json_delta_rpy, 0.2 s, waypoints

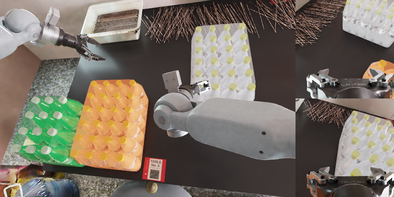R 526 -220 245, 70 -18 -69, 3 -96 28, 101. L 656 166 312, 25 -56 -79, -89 -45 3, 101. Camera 154 -211 858, 43 23 -87, 11 -97 -21

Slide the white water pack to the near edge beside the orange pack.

{"right": {"position": {"x": 5.5, "y": -20.0, "z": -9.3}, "rotation": {"roll": -2.3, "pitch": -0.7, "yaw": 0.0}}, "left": {"position": {"x": 2.0, "y": -7.4, "z": -3.4}, "rotation": {"roll": -2.9, "pitch": 2.6, "yaw": 4.2}}}
